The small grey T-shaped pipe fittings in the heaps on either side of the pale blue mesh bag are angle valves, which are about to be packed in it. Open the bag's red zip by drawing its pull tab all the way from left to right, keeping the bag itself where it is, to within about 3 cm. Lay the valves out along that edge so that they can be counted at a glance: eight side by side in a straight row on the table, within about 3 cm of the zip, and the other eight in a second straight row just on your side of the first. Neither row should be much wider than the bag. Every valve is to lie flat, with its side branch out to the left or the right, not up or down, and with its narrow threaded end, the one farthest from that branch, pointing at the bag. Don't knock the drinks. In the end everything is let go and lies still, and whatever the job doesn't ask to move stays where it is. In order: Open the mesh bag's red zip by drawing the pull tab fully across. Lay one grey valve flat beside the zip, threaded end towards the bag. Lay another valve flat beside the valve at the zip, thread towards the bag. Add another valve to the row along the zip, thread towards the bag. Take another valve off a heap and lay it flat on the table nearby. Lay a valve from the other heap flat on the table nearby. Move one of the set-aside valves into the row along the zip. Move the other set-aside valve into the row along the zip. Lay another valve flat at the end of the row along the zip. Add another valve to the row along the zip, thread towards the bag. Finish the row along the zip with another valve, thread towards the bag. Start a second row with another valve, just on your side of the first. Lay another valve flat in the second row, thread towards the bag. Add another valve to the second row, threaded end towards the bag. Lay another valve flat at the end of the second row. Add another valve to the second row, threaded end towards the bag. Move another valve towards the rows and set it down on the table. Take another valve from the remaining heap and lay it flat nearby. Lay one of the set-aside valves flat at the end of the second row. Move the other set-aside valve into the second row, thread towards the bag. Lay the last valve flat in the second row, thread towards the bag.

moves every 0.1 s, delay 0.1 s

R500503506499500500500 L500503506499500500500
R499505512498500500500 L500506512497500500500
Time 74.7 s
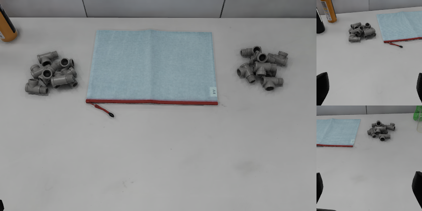C562 R570613265485544589599512511100 L429617274512548587599502485100

R498512530495501500500 L500514529493499500500
R497517545493501500500 L500521543489498500500
R489522563491497498460 L501528563484494494460
R482525575490493497460 L503532576481490489460
R462524576490484494460 L511534585478480478460
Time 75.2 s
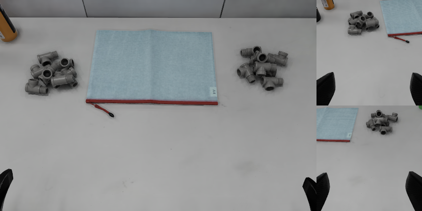C562 R568621284483557580599512512065 L429626292509564576599497491066

R445523573491476492464 L518532589476472471460
R431520564493472490478 L525529590474465469460
R424517559495471489492 L529529589472463469464
R416518550495471490500 L536534585470461471480
R413520543495472489500 L540537580468460473500
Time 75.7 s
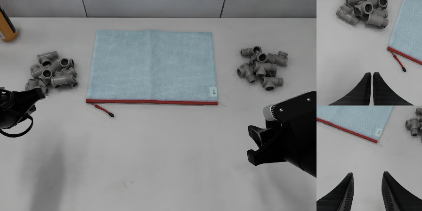C562 R545632309467572561590505543030 L437639326510585551587468537001

R411523534495472489500 L542541571466461478500
R410525528494473490500 L543542565466462481500
R411531520493473489500 L537538551470468486500
R411535514492474489500 L532532539474473490500
R417536510492476489500 L523522522481482494500
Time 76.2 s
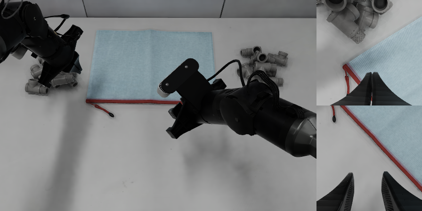C562 R507643324459583538567499574030 L453656357515597518546477586000

R423536507493478490500 L516514512487489496500
R440531506494483492500 L510507502492494498500
R454526506495487493500 L507503498495498498500
R473517504496492495500 L506501497497499499500
R485509502498495497500 L505501497
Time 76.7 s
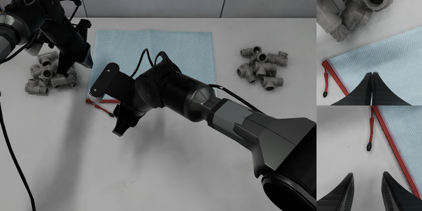C562 R480657329462591519545500589030 L457660362517598507534487593000

R494504501499497499500 L505502497
R497501500 L505502496
L505502497
L503501498
L502501499
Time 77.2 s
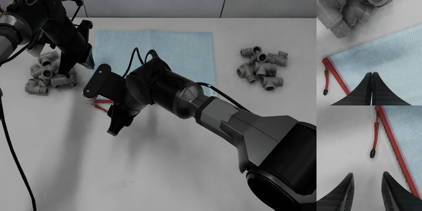C562 R477658330463591517542500591030 L458661361517598506534489594000

hold
hold
hold
hold
R498500504500501500500 L498500504
R496500509500503500500 L497500508502500499500
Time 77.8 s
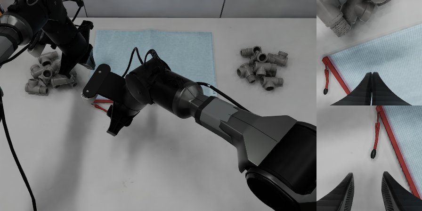C562 R477658330463591516542501591030 L458661362518598506533489594000

R493510511 L498509508500500500500
R491519511 L499518507498500501500
R490529510 L500527505496500501500
R488534510 L502532502495500502500
R487530510 L503529500496500502500
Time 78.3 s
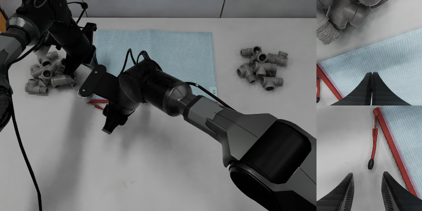C562 R474666333464592515544502590030 L459667364518598503533491594000

R487524510 L503525500497501501500
R490514508 L502518500
R493506506502501501500 L499513501
R496504504 L499512500
R498505503 L498514497
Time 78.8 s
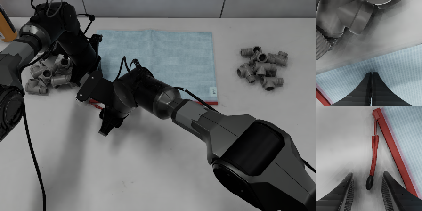C562 R470673335463592516544502590030 L460675363517599498533496594000

R499505501501501500470 L498515496
R500505501501501500470 L498516495
R501506502501501500485 L498516495
R501506500501499499492 L498516496
R501506500501499499493 L498516496
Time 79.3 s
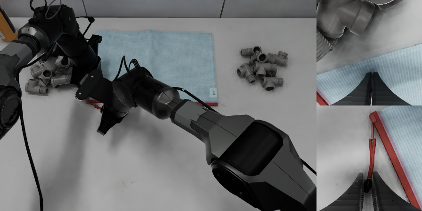C562 R470673336463591517546502589008 L460675363517599501533493594000

R501506500501499499493 L498516496
R501505500 L498516495
R501505500 L498516496
R500505500 L498516496
R500505500 L498516496
R501505500 L498516496
R501505500 L498516496
R500505500 L498516495
R500505500 L498516496
R502503500 L498516495
R503500500 L498516496
R515500500 L498516496
R528500500 L498516496
R546501499 L498516495
R559501499500497499493 L498516495
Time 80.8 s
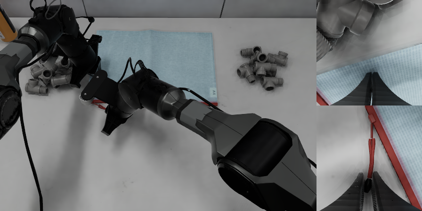C562 R474673336463591518547502588008 L460675363517598501533493594000

R567501499500497499493 L497516496
R569501498 L496516496
R570501498 L495516496
R570500497 L494516497
R570500497 L494516497
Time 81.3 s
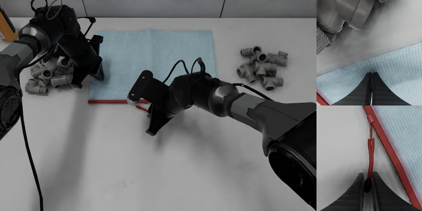C562 R502673335462590519546501589008 L461675362518598501533493594000

R570501496 L494516497
R569500496 L494516497
R569500495 L494516497
R569500495 L494516497
R569500495 L494515497
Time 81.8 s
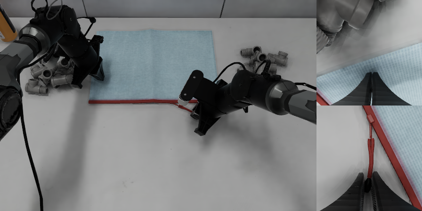C562 R527673335462590519546501589008 L461675362518598501534493594000

R564500495 L494515497
R558500495 L494515497
R541500494 L494515497
R527500494 L494515497
R514500494 L494515497
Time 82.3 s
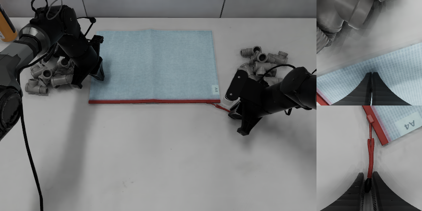C562 R550673335462590519546501589007 L461675362518598501534493594000

R507500494 L494515497
R504500494 L494515497
R502500494 L494515497
R502500494 L494515497
R501500494 L494515497
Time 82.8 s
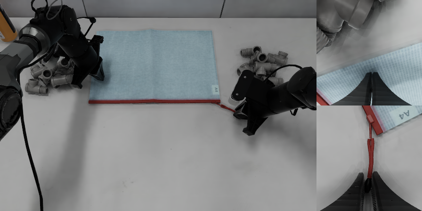C562 R551673335462590520546500589007 L461675362518598501534493594000

R500500494 L494515497
R499500494 L494515497
R498500495 L494515497
R498500496 L494515497
R498500496 L494515497
R498500496 L494515497
R499500497 L494515497
R499500497 L494515497
R499500498 L494515497
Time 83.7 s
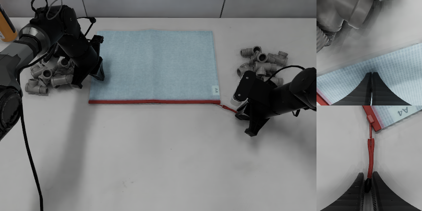C562 R552673335462590519546501589007 L461675362518598501534493594000

L494515497
L494515497
L494515497
R499500499500499500514 L494514497
R500500500500499500513 L494512497
R501498502500501500509 L493500497
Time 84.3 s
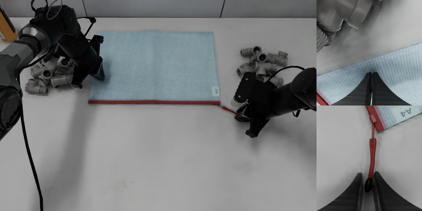C562 R552673333461590516542502591015 L462675362518598501534493594000

R503496508501506500500 L493487497
R505483508501507500500 L492468498501501502500
R508471508502507500500 L491449499506502501500
R512455513502511500540 L485440500511511503540
R516445519502515499540 L479442499513520506540
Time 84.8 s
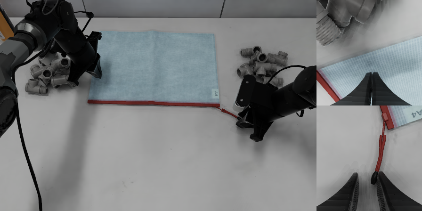C562 R552667329461591510537506593034 L460665362518598504537489592011

R522447534500529498530 L467458493513536511540
R526454545498540496511 L458470488513546516534
R529463558496552496500 L453475487515553519520
R531469564497559496500 L452475488518555521507
R530475566498562497500 L455475492518554521500
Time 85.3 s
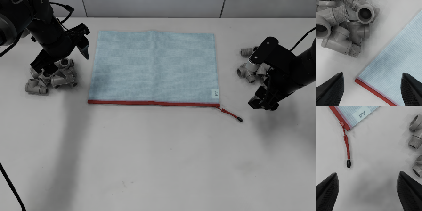C562 R561651340474595516570507571064 L448654357507599513581487558064

R529477565501562497500 L458476494518551521500
R522479557504553499500 L468480497513539516500
R517481548506545500500 L476483499510527512500
R509486534506529501500 L486487501507514507500
R503490525507518502500 L491489501505507504500
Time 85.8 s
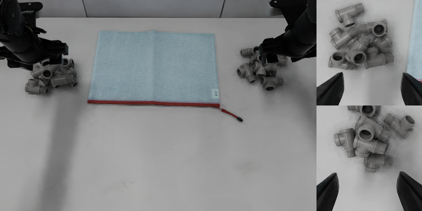C562 R572646358496598522599502510064 L435649355499596527600500502064

R499493518507510503500 L495491502504503502500
R497493517507507503500 L496491502503501501500
R497493516507506503500 L496491502503501501500
R496492516507505503500 L496491502503500501500
R496492516507505503500 L497493502
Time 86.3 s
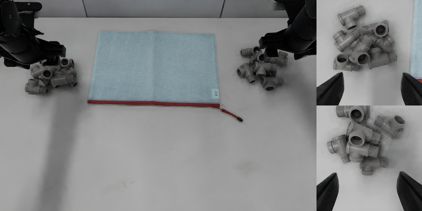C562 R573645359499598521600500502064 L434647355499595530600502498064

R496492516508505503500 L498496502
R497494513507504503500 L498498501
R497496510505502502500
R498497507503501502500
R498498504
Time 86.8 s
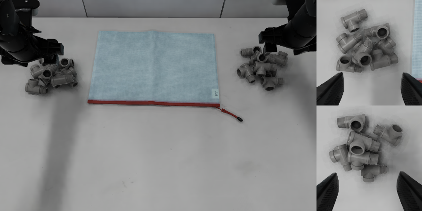C562 R573644363499596527600502499064 L433646355498595531600503498064

R499499502
hold
hold
hold
R504503503500506500509 L499502504500506502472
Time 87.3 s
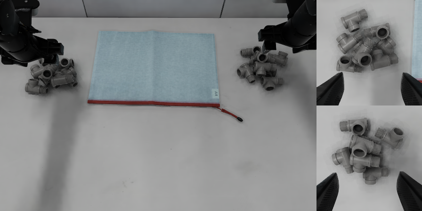C562 R573644363498596527600503498064 L433646355498595531600503498064

R508506506500512501509 L498504509499512503472
R517513514502527503500 L495509521498527508485
R525518520503539504500 L493516531495540512500
R527517520503540504500 L491521537493551514500
R526514517503535503500 L490524539492557515500
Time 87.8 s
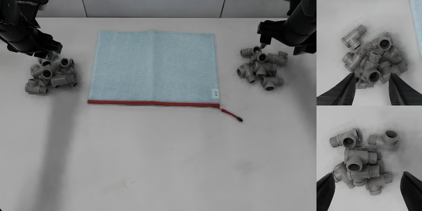C562 R575648368502596529595507469073 L431648364499595532594512467037

R518507509502521501500 L491523535494554514500
R511503504501510500500 L493521529496549512500
R507500501500504499500 L497515518497533507500
R506499500 L499510510498521504500
R505499500 L501506503498509501500
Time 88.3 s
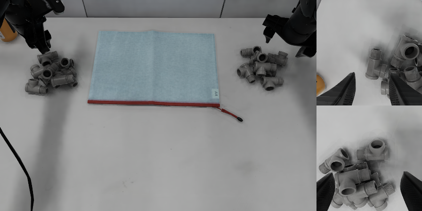C562 R580651371507595530584510447073 L427655378501596528550524417037

R505500499 L503505500498504499500
R505500498 L503505498497501499500
R504500498 L503505497497500498500
R502501498 L503505497497500498500
R501501498 L503505497
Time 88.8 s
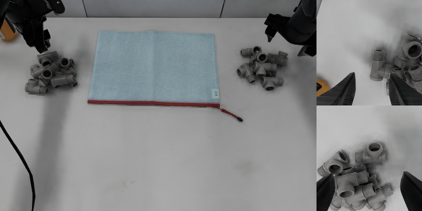C562 R581651371508595530584510446073 L427656379501596528546524414037

L502504498
L502502499
L501501499
hold
hold
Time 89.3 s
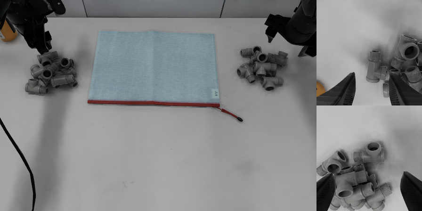C562 R581651371509595530584509446073 L427657378503597525546522414037

L500506500
L500511501499498500500
L500529504498498500500
L500544508497498500500
L500547511
L500543512
L500527510
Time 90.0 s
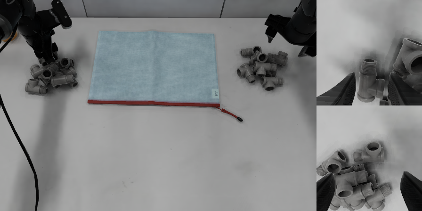C562 R581651371509595530584509446073 L427671379502598520546517413037

L500514509
L500504507
L500503506
L500503504
L500503503
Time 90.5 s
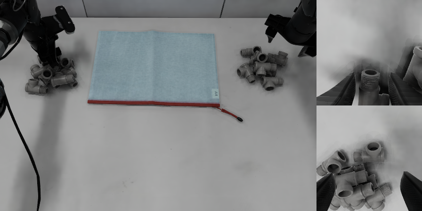C562 R581651371509595530584509446073 L427676380502598521546518413037

L500504503501499500463
L500504503501499500463
L499503502501499500479
L499503501501499500480
L499498500500500500480
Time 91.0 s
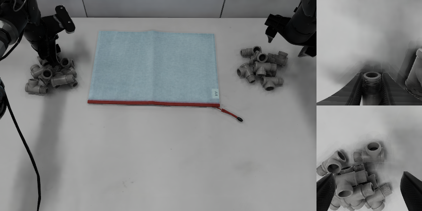C562 R581651371509595530584509446073 L427676381502597523547519414021

L500492498499500500480
L500476495499500500490
L500460494500500500490
L502445492503499500490
L504436493506498500490
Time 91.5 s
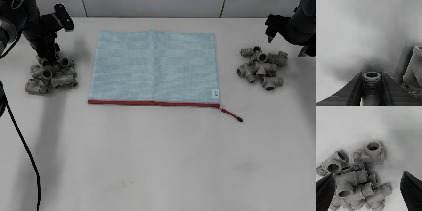C562 R581651371509595530584509446073 L427672380502598522548518414021

L518446484504491499490
L532462475500485499490
L554479462496476498490
L567488454495469498490
L573490449496464498490
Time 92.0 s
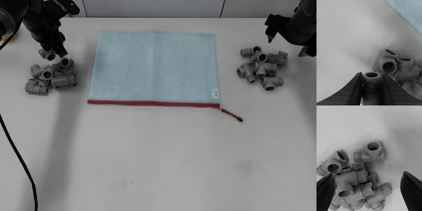C562 R581651371509595530584509446073 L439658372499597524565518426021

L574490448498463499490
L572491449501462498490
L571493449503462498490
L568500450503462498490
L566507452503463498490
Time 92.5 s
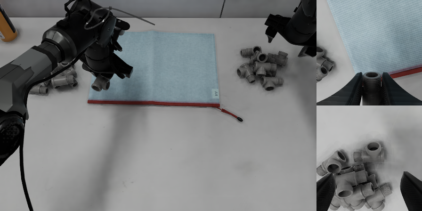C562 R581651371509595530584509446073 L470658351491598519594515468021

L552509461503470498490
L539511469502476499490
L519506481501486501490
L506501491501493501490
L500496497501498502490
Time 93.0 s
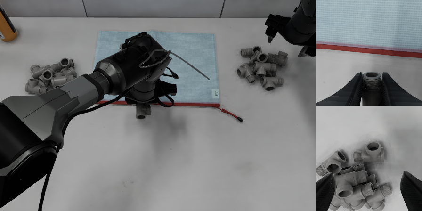C562 R581651371509595530584509446073 L490663337487598518599513504021

L497495499
L498495499
L499495499
L499495498
L499495498
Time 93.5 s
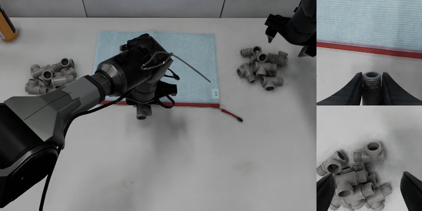C562 R581651371509595530584509446073 L489663337486597518599514505021

L499495499
L500495500
L500496500
L501496501
L501497501
